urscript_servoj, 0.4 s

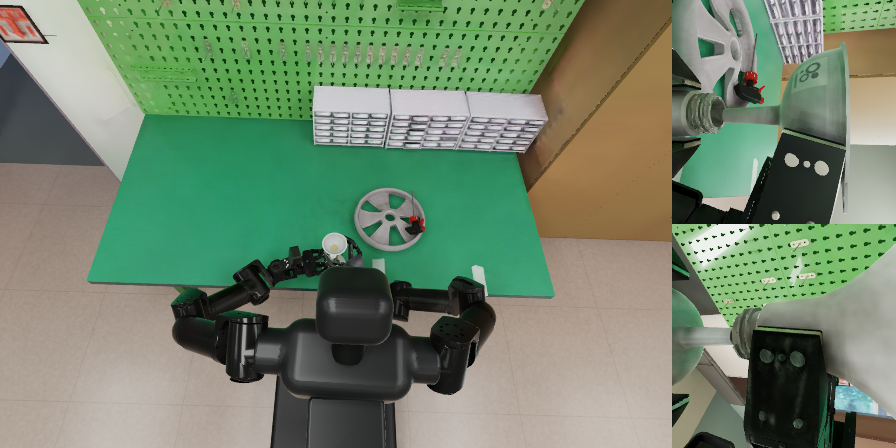R joints -45 -35 104 -93 149 47 39, 403 50 239, 66 69 31, -72 69 1, 81. L joints -22 51 -68 -93 42 -24 -21, 398 44 137, 36 -93 -10, -93 -36 -1, 35. Camera -151 36 1397, 48 1 -88, 5 -100 2
servoj([-0.7852, -0.6147, 1.8113, -1.6317, 2.5934, 0.8204, 0.6724]) # right
rq_move(62) # right
servoj([-0.3811, 0.8987, -1.1854, -1.6280, 0.7392, -0.4182, -0.3682]) # left
rq_move(171) # left

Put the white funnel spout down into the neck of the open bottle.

servoj([-0.7641, -0.5915, 1.8115, -1.5776, 2.5998, 0.8501, 0.6663]) # right
rq_move(158) # right
servoj([-0.3805, 0.9018, -1.1861, -1.6296, 0.7395, -0.4129, -0.3644]) # left
rq_move(255) # left
